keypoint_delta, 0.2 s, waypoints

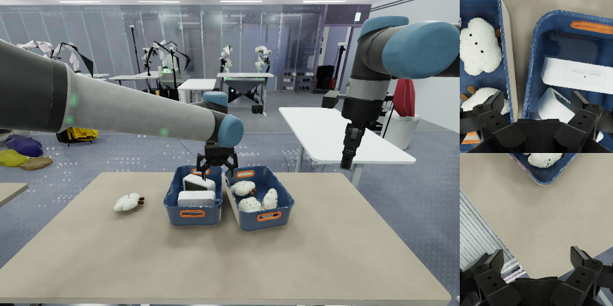R 296 251 476, 0 100 0, 52 0 85, 85. L -45 424 660, -1 100 0, -98 -1 -17, 85. Camera 558, 0 44 90, 100 0 0

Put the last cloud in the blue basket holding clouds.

R500500500503501503497501496 L382508534496499501504499503
